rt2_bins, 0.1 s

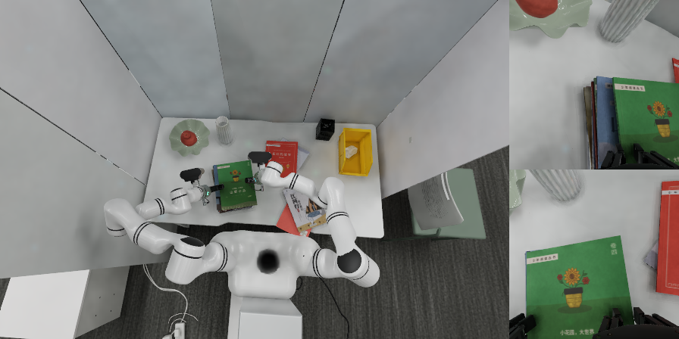R 342 73 95, 14 24 -96, 12 -97 -22, 21. L 311 228 91, 38 -29 -88, 14 -92 37, 13. Camera 16 49 1310, 30 1 -95, 6 -100 0

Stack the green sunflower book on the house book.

0 128 133 125 128 127 129 177 128 133 124 128 128 128 205
